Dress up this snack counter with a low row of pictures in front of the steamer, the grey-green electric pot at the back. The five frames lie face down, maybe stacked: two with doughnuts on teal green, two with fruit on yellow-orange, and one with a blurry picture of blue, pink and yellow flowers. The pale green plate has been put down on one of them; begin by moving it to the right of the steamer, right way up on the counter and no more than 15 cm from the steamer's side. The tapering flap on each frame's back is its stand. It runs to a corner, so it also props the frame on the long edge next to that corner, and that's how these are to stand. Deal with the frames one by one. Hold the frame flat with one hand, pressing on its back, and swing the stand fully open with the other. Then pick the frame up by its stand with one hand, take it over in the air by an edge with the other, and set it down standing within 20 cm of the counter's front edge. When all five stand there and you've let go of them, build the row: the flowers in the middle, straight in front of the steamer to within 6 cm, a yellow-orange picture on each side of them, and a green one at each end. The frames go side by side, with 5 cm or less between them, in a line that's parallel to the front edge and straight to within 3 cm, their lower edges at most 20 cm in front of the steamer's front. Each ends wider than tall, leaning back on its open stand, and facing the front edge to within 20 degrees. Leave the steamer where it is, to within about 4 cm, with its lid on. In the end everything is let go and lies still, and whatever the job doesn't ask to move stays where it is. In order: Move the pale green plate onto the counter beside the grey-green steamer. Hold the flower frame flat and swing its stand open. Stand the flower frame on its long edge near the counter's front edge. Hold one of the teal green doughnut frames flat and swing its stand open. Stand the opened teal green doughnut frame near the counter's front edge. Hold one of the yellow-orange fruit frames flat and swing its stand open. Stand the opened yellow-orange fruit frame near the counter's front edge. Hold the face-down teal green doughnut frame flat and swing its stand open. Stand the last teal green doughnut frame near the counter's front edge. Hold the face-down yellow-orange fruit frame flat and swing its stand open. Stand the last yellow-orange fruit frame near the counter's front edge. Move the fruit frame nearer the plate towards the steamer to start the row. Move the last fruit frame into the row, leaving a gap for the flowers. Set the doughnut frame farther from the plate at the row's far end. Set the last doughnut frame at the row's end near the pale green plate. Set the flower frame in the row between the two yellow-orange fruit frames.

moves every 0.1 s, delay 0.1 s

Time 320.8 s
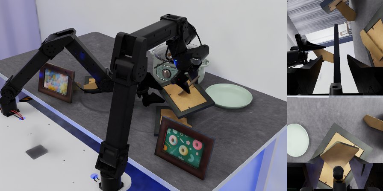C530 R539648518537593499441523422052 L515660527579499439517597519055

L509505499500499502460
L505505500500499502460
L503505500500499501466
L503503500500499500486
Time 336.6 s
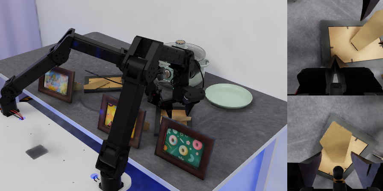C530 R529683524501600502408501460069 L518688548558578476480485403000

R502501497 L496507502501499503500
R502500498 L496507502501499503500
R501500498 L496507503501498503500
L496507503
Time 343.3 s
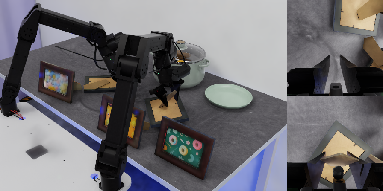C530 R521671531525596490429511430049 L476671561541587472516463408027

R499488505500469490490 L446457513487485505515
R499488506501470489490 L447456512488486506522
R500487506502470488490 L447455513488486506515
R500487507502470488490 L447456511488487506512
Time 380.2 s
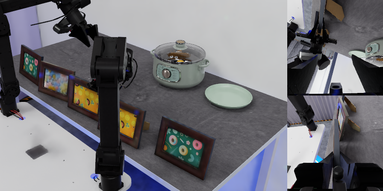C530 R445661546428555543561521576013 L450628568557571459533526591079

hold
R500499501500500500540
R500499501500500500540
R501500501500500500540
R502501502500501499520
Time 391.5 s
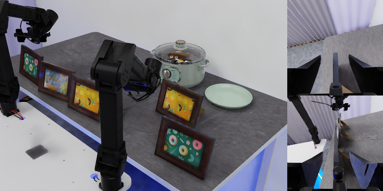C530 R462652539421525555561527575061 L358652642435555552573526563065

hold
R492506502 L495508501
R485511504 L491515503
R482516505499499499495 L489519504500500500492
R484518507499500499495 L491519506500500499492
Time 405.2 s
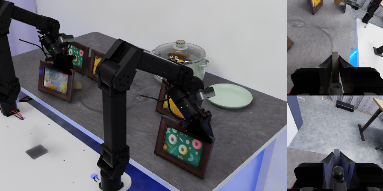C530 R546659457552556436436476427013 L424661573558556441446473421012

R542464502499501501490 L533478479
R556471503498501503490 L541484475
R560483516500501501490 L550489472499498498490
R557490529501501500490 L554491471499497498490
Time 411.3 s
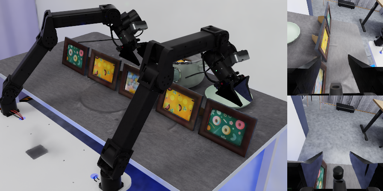C530 R574640479550556434430482431062 L497642556552557437432483429062

hold
hold
hold
hold
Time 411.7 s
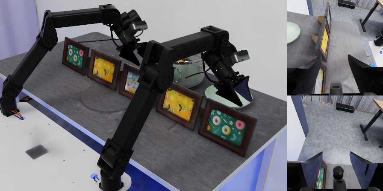C530 R574640479550556434430481431062 L497642556552557437432483429062

hold
hold
hold
hold
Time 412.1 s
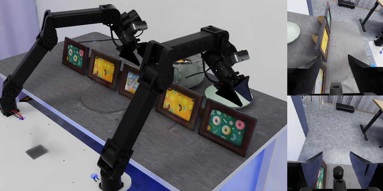C530 R574640479550556434430482431062 L497642556552557437432483429062

hold
hold
hold
hold
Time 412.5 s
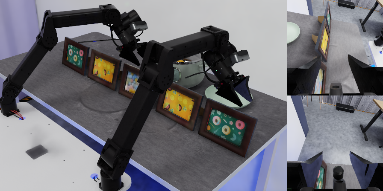C530 R574640479550556434430482431062 L497642556552557437432483429062

done
